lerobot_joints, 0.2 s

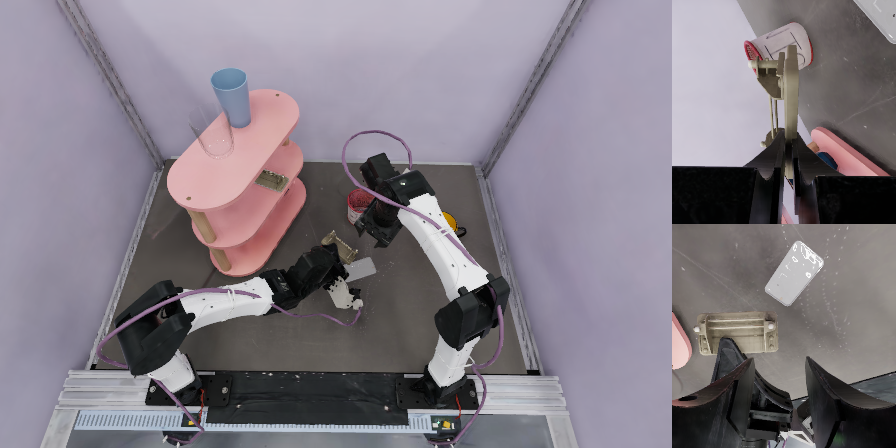R joints 26 103 108 -80 7 62, 327 -136 212, 27 1 -96, -57 -80 -17, 41. L joints -56 96 57 7 -12 92, 327 -46 140, 63 -56 -54, -29 47 -83, 3. Camera -108 -36 973, 53 -1 -85, 1 -100 2
{"right_j1.pos": 26.4, "right_j2.pos": 102.8, "right_j3.pos": 108.4, "right_j4.pos": -80.1, "right_j5.pos": 7.2, "right_j6.pos": 61.9, "right_grip.pos": 46, "left_j1.pos": -56.0, "left_j2.pos": 96.4, "left_j3.pos": 56.5, "left_j4.pos": 6.6, "left_j5.pos": -12.2, "left_j6.pos": 92.2, "left_grip.pos": 3}

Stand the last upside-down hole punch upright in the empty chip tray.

{"right_j1.pos": 26.6, "right_j2.pos": 101.8, "right_j3.pos": 108.5, "right_j4.pos": -79.5, "right_j5.pos": 8.3, "right_j6.pos": 62.3, "right_grip.pos": 45, "left_j1.pos": -56.6, "left_j2.pos": 96.3, "left_j3.pos": 58.4, "left_j4.pos": 11.0, "left_j5.pos": -12.1, "left_j6.pos": 92.6, "left_grip.pos": 0}
